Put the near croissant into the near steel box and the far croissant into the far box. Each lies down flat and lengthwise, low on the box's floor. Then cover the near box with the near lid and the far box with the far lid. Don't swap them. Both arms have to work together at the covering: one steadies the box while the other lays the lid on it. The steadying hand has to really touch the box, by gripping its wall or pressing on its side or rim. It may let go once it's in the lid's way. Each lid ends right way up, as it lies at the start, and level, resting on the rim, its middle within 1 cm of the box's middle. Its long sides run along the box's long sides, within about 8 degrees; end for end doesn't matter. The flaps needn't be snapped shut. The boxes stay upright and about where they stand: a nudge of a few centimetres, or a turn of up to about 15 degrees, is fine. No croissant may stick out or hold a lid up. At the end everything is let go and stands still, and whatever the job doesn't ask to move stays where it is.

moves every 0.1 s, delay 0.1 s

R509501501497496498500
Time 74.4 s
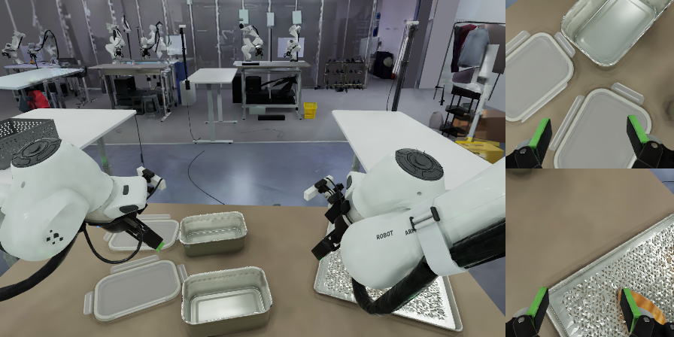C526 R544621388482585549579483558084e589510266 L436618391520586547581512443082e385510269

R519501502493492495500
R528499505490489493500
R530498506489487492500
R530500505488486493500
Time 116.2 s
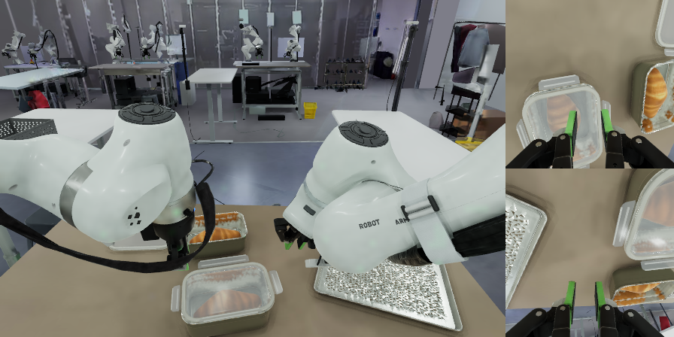C526 R521614383481591538402486484026e591510270 L461610366495596528487471595027e409517246

R491500523 L476506522500502500500
R491500523 L476505522501502500500
R491500522 L477505522
R491499522 L477505522501502500500
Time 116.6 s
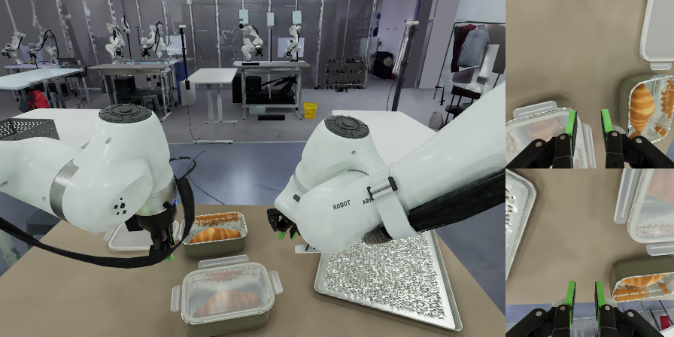C526 R518615392481591538402486484026e586511277 L452612375496596529489471595027e408515252

R491500522 L476506523
R492500523 L477506522501502499500
R491500522 L477506522
R491500522 L477505522501502500500
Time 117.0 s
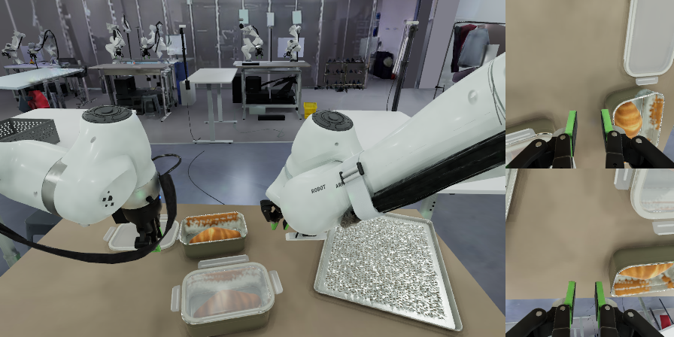C526 R514615401481591538402486484026e580512284 L442614384497595530492470595027e407513259

R491500522 L476505522
R489501521500500500504 L477505522
R487501520 L477505522501502500500
R483503516 L477505523
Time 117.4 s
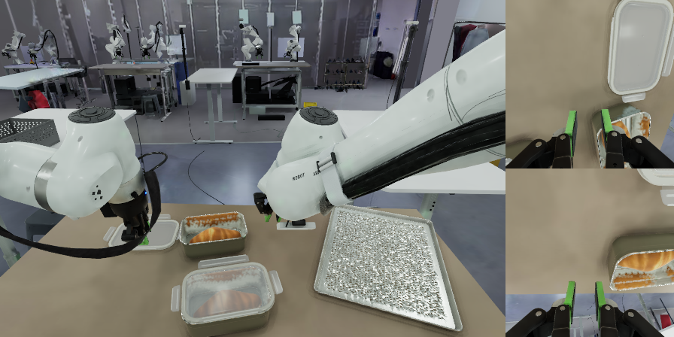C526 R510615410481591538402486484028e575514291 L432617393497595531493469595027e404512267

R481503513 L477505522
R487502507 L486503514
R489502503 L489502512501502500500
R489502501 L489502511
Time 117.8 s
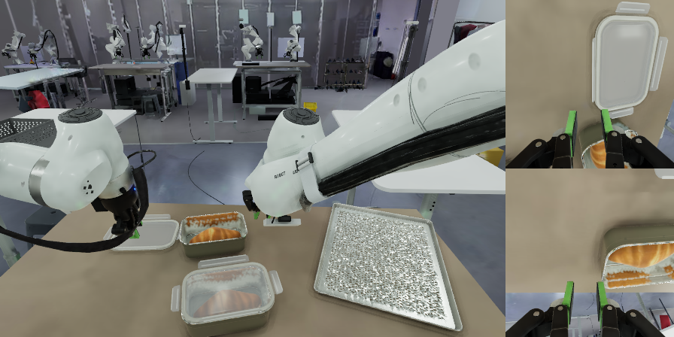C526 R504617415481591538402486483030e570517296 L424618401498595532495468595027e401511275

R486503501 L485504513
R490502502 L490504510
R495501501 L494501507
R495500500 L494500505
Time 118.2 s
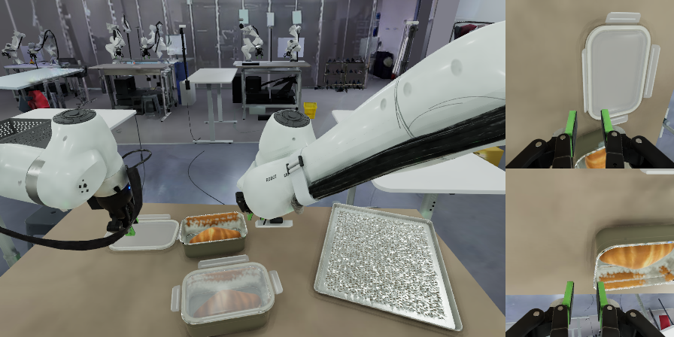C526 R500618415481591538402486483030e568518297 L420620405498595532496468594027e399511279

R494501500 L493501506
R495501500 L494502507500501500500
R496501500 L495501506
R495500499 L494501506
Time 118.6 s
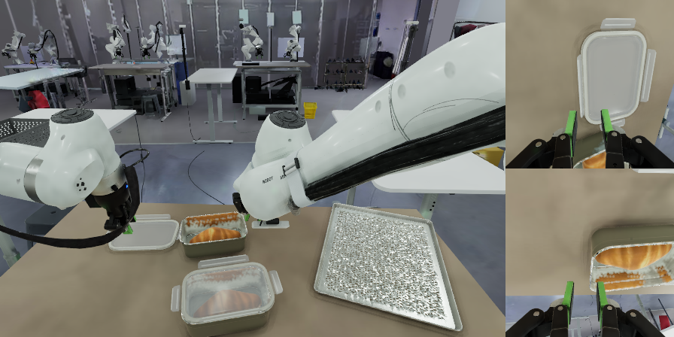C526 R498619415481591537402486484030e567519298 L418620407498595532497467594027e397511281

R495500500 L494501506
R497500500e504500504 L496501504
Re505500504
hold
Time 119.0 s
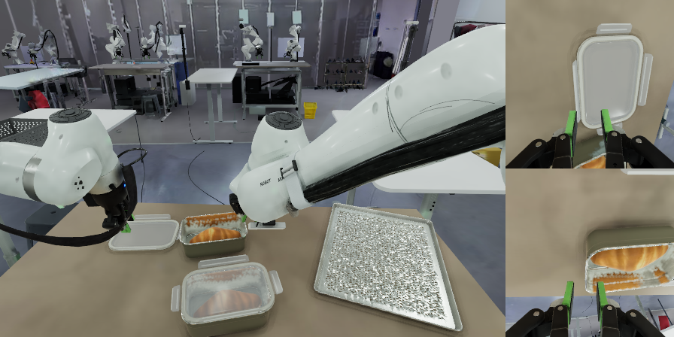C526 R496619414481591537402486484030e567519299 L416620408498595532497468595027e396511283

hold
hold
hold
hold
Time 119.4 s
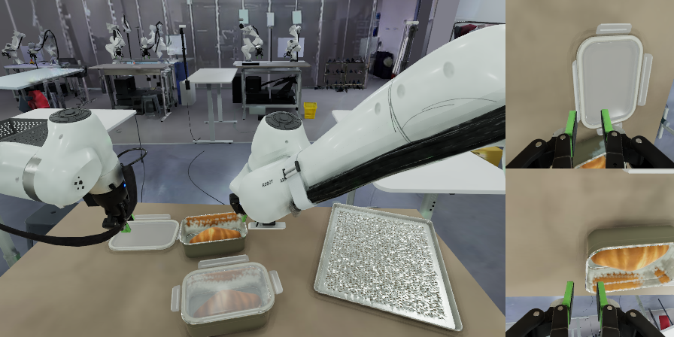C526 R496619415481591538402486484030e568519300 L416620409498595533497467594027e396511283

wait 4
R499507502 L499510499
R497513504 L499521499501501500500
R494518507 L498529500
R493518509 L498528502
R495510506 L498515502
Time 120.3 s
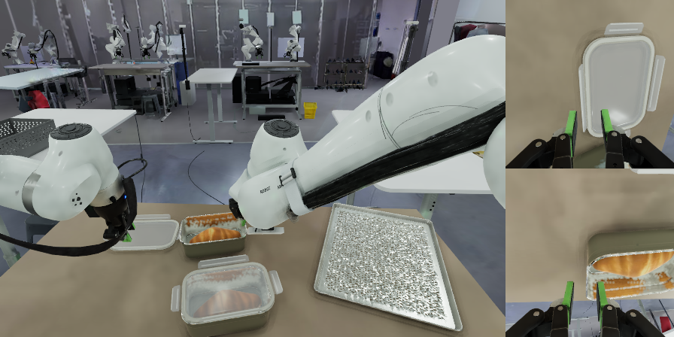C526 R495624416481591537402486484030e566521302 L415628408499594533498467594027e394511287

R496508505 L500512503
R497508504 L500513503
R496511505 L500517504
R496509505e501505510 L500512504
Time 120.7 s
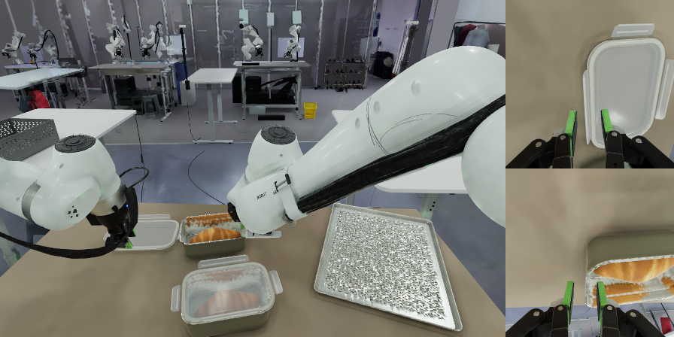C526 R494628417481591537402486484030e564523304 L415634408498594533498467594027e390512292

R497505504e503504509 L500507504
R499503504 L500505504
R498505503 L500508504
R495505503 L500508505
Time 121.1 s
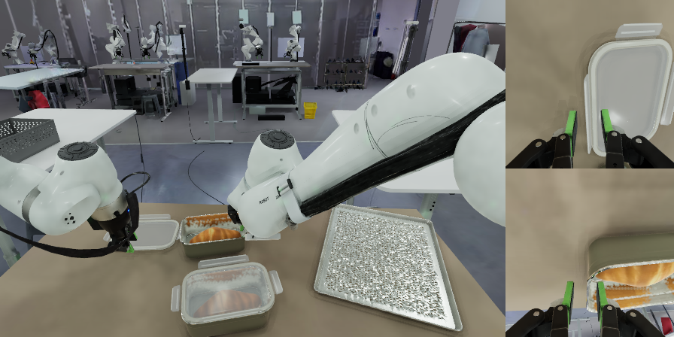C526 R494630418481591538402486484030e565524307 L414638409498594533498467594027e387513296

R497505504 L501507504
R498504503 L502505503
R499503502500500501471 L501504503500500499472
R498503502500500501471 L500503503500500499472
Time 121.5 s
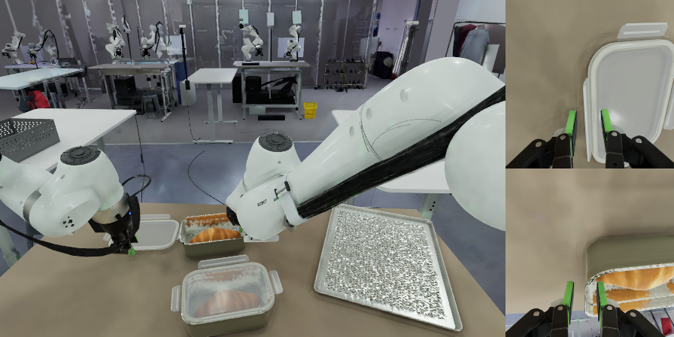C526 R493631419481591537402486484028e564525308 L415640410498594533498467594026e385514299

R498502502500500500473 L500501502500500500475
R498502501500499500483 L500500502500500500483
R498500501500500500492 L501500501500500500492
hold
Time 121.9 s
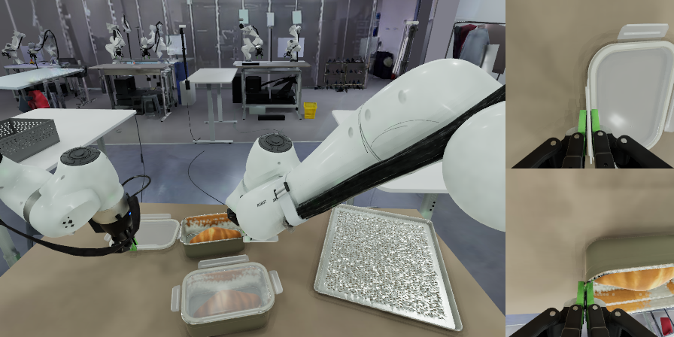C526 R493632419481591537402486484004e564525308 L414641410499594533498467594004e384515300

hold
hold
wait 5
L498486500
L495472500
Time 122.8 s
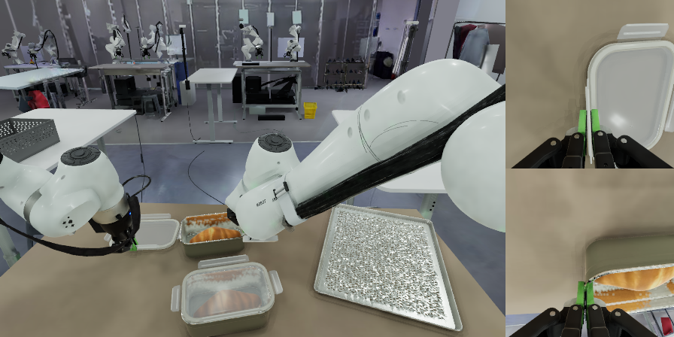C526 R493632419481591537402486484004e564525308 L415640411499594533498467594004e385514299

L492458499
L494457496
L498459497
L498458499
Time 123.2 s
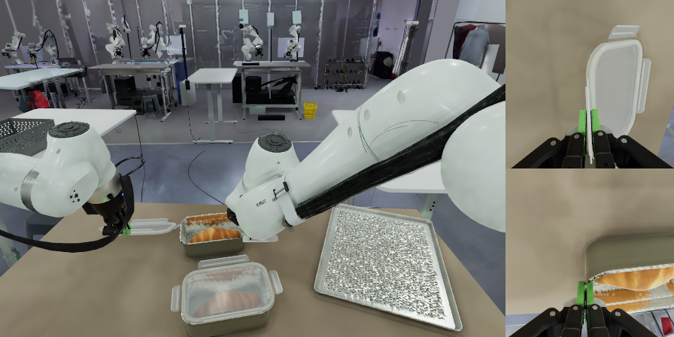C526 R493632419481591537402486484004e564525308 L412625411499594533498467594004e393512287

L499457499
L499457498
L500458498500499500496
L500458499
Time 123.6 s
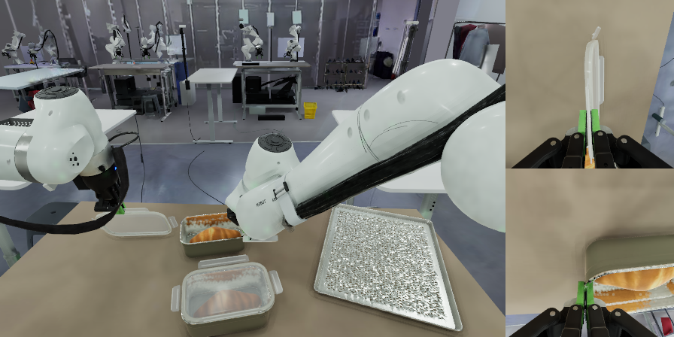C526 R493632419481591537402486484004e564525308 L412608410498594533497467594004e400511278

L503458500
L505458501
L515468505502499500496
L523478508503498500496
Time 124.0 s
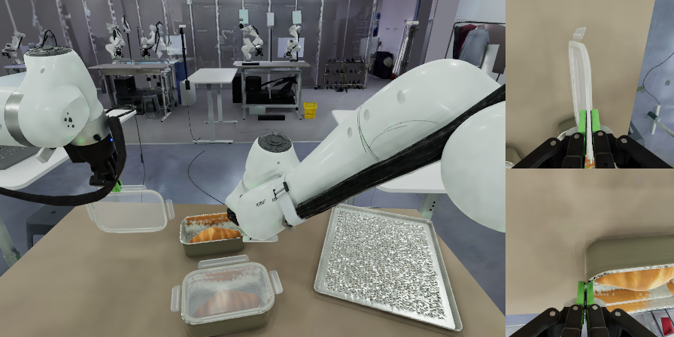C526 R493632419481591537402486484004e564525308 L414591411498594534496466594004e402511273

L529492511503498500496
L528496513503498500496e494499514
L527499515503498500496
L529499514503499501496
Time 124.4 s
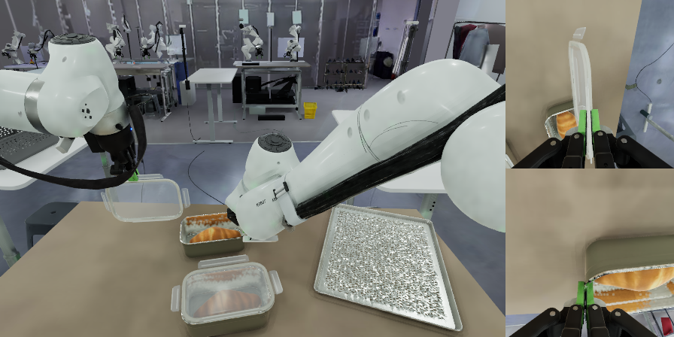C526 R493632419481591537402486484004e564525308 L425588415497593537493463593004e401511276

L529499513504499501496
L527499513504498501496
L528500513503498500496
L529498514503498500496
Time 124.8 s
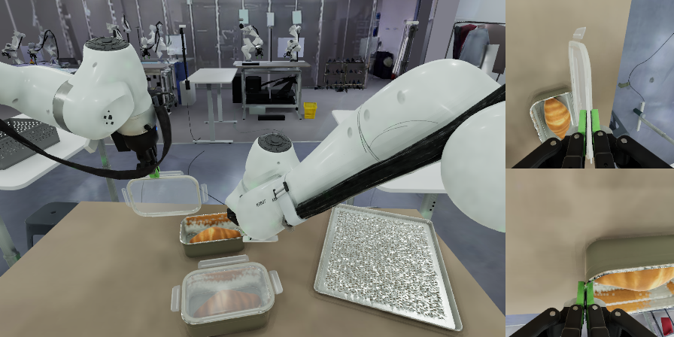C526 R493632419481591537402486484004e564525308 L437588420496591541492459591004e399511283

L528498514503498501496
L528499513503498501496
L529499513503498501496
L528499513503498500496
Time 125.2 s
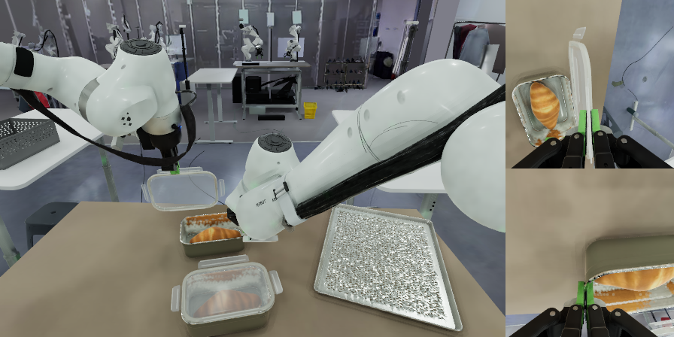C526 R493632419481591537402486484004e564525308 L449588425494589545490455589004e393513293

L517499508
L514498506502500501496
L514497506502499501496
L520499506
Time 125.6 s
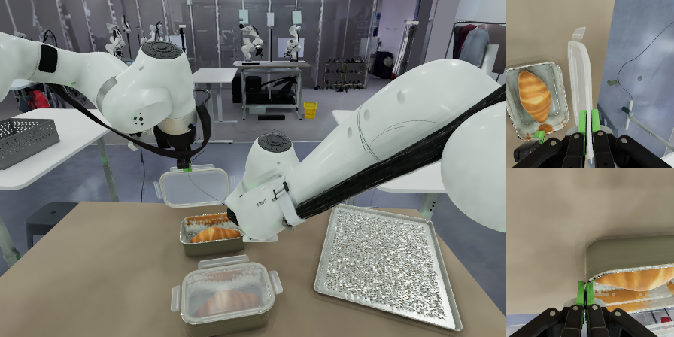C526 R493632419481591537402486484004e564525308 L456588429493588547488452587004e390516302

L512500506501500500496
L507498506
L508498503502499500496
L510498502e507502503
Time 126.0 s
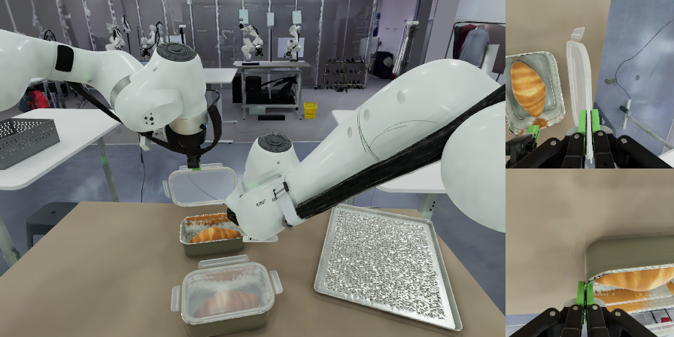C526 R493632419481591537402486484004e564525308 L461588431493587548487451586004e390518307

L508499503e507502502
L508498503
L508498502501500500496
L506498503
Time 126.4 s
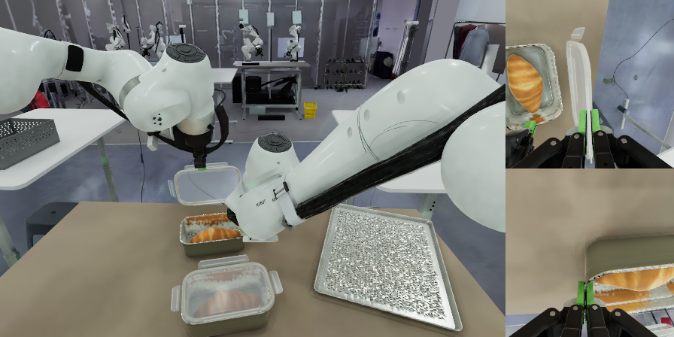C526 R493632419481591537402486484004e564525308 L464588432492587549487450586004e392519309

L504498502
L502498500
hold
hold
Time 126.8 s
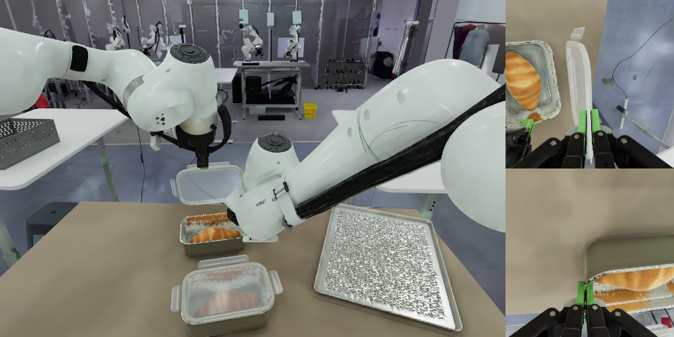C526 R493632419481591537402486484004e564525308 L466588433492587549486450586004e392519310

L501498500
L500498500
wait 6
L500511499500499501496
L500521498500497501496
L501528495
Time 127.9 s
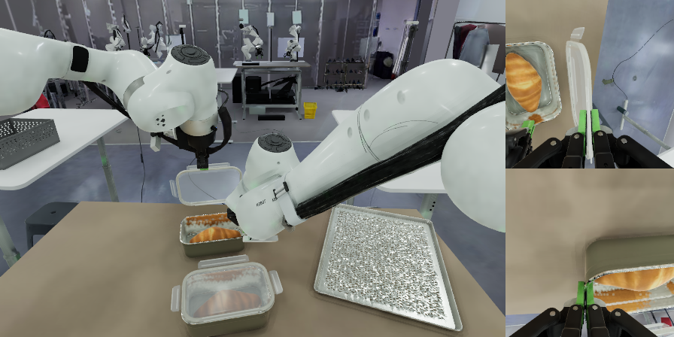C526 R493632419481591537402486484004e564525308 L465590432491587549486450585004e392519310

L503526495
L502515487499500500496
L504506480497500500496e508493485
L504499477496499499496e509491480
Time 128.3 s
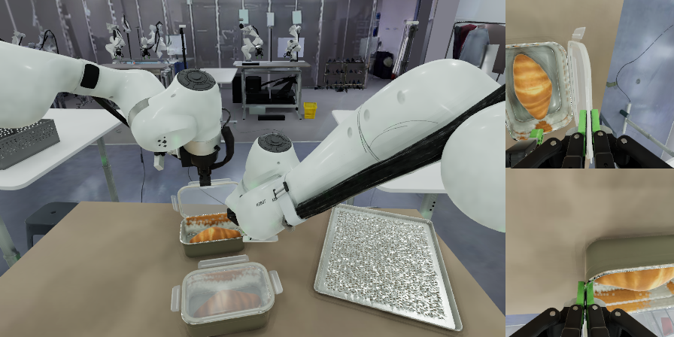C526 R493632419481591537402486484004e564525308 L466599428490587548485451586004e393520310

L504500477495500499496
L504506480496500499496
L503509481497500499496
Re505500503 L503508483498500499496
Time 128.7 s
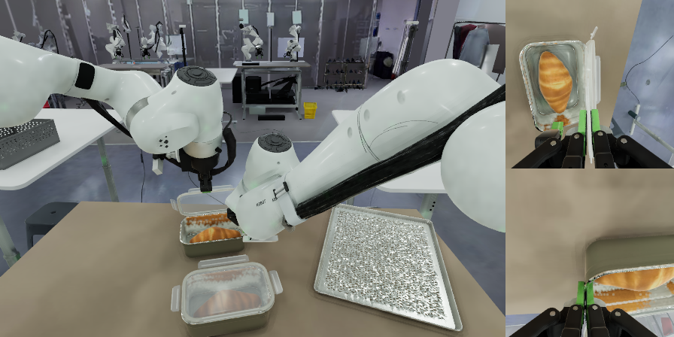C526 R493632419481591537402486484004e564525308 L468600419491590543484457589004e395517304

Re505500504 L503508484498500499496
R501501501501500500521 L502508489497500499496
R501501501501500500521 L502508491
R501497500501500500520 L501506494
